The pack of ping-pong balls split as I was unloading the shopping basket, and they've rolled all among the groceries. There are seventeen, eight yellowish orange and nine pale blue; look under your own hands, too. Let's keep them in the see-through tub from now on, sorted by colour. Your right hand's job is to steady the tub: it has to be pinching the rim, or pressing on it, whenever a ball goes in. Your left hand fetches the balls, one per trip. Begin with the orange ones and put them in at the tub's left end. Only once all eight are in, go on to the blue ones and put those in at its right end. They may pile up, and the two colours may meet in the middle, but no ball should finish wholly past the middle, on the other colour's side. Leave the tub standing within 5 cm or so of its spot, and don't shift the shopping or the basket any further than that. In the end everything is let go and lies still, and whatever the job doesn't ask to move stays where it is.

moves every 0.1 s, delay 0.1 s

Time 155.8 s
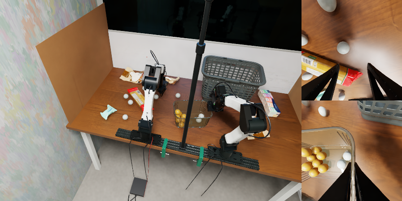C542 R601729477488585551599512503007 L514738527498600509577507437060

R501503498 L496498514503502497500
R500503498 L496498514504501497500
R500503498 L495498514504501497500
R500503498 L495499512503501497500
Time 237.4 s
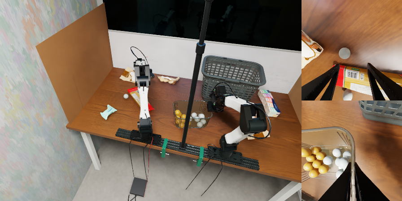C542 R601729476487585551599513504007 L489738555517595525554512417059

R502503500 L491508509
R502503500 L491510509
R502503500 L491510509
R503503500 L492508508
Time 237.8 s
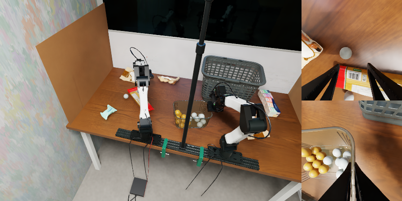C542 R601729476487585551599513504007 L487740556517595525554512417059

R502503500 L494505507
R502503500 L495502507
R502503500 L495502507
R503503500 L495502507
R503503500 L495502506
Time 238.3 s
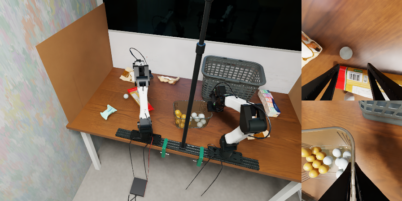C542 R601729476487585551599513504007 L486741556517595525554512417059

R502504500 L496502504
R502503500 L498502502
R502503500
R502503500
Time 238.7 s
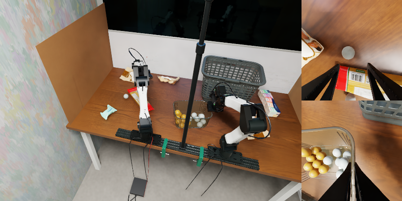C542 R601729476487585551599513504007 L485742557518595525555512417059

R502503500
R503503500
R503503501
R503503500 L500508507
R502503500 L500515513
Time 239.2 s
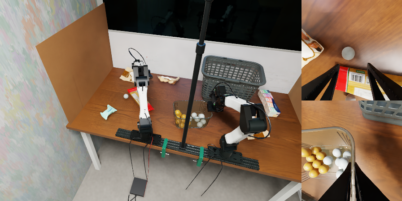C542 R601729476487585551599513504007 L485741558518595525555511417059

R502503500 L500515509
R502503500 L501516506
R502503500 L502513507
R502503500 L502510507
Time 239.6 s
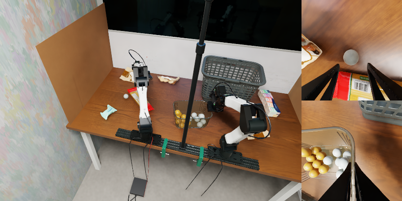C542 R601729476487585551599513504007 L485747561518595525555511417059

R503503500 L504511504
R503503500 L505510503
R502503500 L505509504
R502503500 L504507502
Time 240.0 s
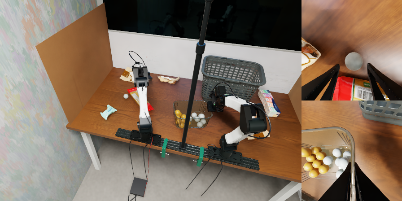C542 R601729476487585551599513504007 L485750563518595526555512417059

R502503500 L504506502
R503503500 L504507502
R502503500 L504508502
R502503500 L505507501
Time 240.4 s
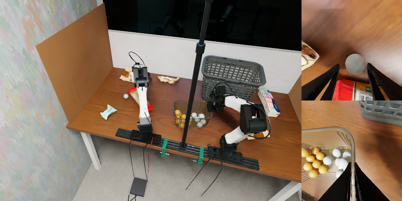C542 R601729476487585551599513504007 L484752564518595526555512417059

R502503500 L505505500
R503503500 L505502500
R503503500 L505501500
R502503500 L505501500
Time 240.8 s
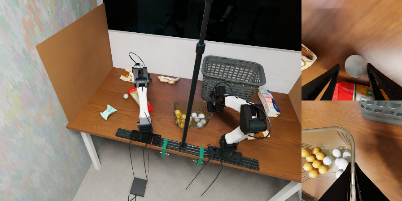C542 R601729476487585551599513504007 L484754564518595526555512417059

R502503500 L505501500499499501494
R502503500 L504502500499499501494
R503503500 L503502500499499501488
R503503500 L500502499500499501488
R502503500 L498501499500499501488
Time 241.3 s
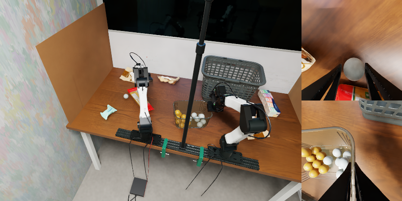C542 R601729476487585551599513504007 L486754565518595526555512417047

R502503500 L498501498500500501488
R502503500 L499501497499500501488
R502503500 L499501497499500501488
R502503500 L499501497499500500488
